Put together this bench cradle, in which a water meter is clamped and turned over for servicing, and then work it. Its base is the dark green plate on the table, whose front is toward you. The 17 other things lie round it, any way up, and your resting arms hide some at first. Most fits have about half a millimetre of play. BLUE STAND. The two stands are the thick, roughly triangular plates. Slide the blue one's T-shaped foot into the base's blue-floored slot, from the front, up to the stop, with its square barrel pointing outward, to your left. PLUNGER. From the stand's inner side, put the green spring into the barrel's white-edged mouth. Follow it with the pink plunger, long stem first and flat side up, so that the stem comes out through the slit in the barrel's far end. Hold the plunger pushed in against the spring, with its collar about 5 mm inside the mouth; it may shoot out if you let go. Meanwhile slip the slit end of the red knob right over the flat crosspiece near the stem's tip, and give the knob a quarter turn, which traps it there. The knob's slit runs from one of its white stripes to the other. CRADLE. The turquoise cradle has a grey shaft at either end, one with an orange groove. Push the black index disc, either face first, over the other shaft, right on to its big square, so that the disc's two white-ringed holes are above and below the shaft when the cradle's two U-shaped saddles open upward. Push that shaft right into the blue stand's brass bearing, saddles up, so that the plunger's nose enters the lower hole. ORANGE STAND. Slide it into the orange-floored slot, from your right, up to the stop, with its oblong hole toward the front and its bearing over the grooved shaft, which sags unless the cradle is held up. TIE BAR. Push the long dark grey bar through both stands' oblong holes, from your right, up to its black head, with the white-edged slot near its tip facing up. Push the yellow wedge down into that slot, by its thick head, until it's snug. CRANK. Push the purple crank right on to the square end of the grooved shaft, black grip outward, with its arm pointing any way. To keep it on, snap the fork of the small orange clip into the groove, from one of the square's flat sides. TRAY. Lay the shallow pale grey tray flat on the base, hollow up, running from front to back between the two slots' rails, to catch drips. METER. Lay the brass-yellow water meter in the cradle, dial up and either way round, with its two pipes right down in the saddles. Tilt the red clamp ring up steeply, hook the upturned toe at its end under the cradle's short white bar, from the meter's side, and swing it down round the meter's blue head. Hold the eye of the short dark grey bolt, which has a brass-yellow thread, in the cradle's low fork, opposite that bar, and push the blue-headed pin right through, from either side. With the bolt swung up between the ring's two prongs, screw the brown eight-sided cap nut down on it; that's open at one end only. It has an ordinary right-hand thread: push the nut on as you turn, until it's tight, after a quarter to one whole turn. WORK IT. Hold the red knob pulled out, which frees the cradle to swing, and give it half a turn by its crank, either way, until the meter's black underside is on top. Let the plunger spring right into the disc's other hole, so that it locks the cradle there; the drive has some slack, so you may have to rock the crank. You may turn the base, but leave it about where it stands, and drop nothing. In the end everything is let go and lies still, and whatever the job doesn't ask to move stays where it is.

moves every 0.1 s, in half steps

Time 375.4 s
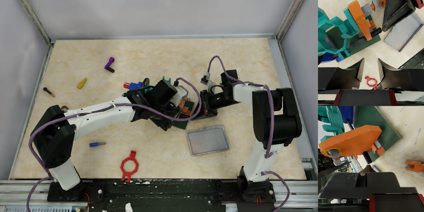C561 R523725362417556506556580521000 L501716355540586533569496427043

R494504513
R497504514
R499504513
R499504513
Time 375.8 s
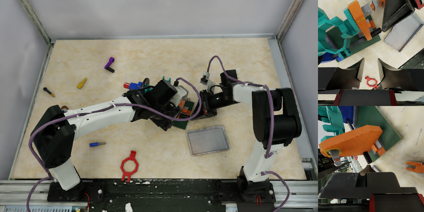C561 R523725362417556506555580522000 L501716355540586533569496427043

R499504513
R499504513
R500504511
R500504506
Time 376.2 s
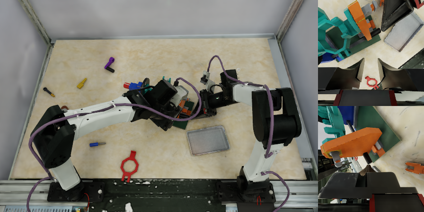C561 R523725363417555507555580521000 L501716355540586533569496427043

R500502506
R500502506
R500502506
R500502506
R519504499 L485480523533520509500
R538506492505502496500 L473460547566542515500
R536506493 L454462565598558526490
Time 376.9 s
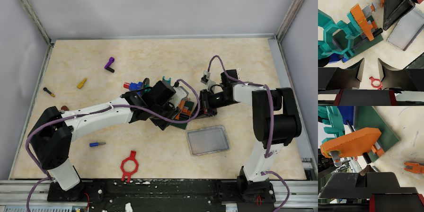C561 R524725363417555508556580522000 L498715357540582540561508421042

R530506488 L445470573617566536490
R516504481 L438488573623562547476
R511504479 L438498571623554553483
R510504477 L434504566617544560476
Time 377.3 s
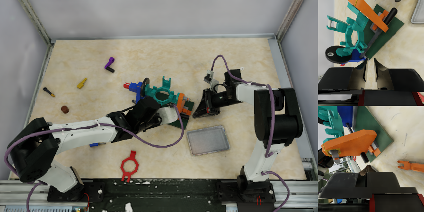C561 R526725365418556510556579523000 L485719364539566564528558424016

R510502477 L431498561613534559487
R508502477495498498500 L442494555597526552486
R507500478493498498500 L450498547583520547500
R505498485 L455522543556512540500
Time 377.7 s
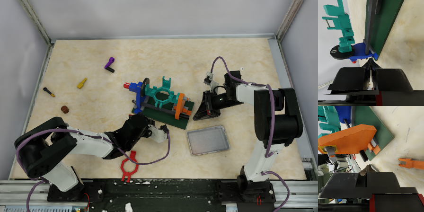C561 R527726362418557508557579523000 L475726368535548580495587450000

R503496492 L456538541537504535500
R501496497 L477520545522500519500
L498502546516500507500
L511482541514500497500
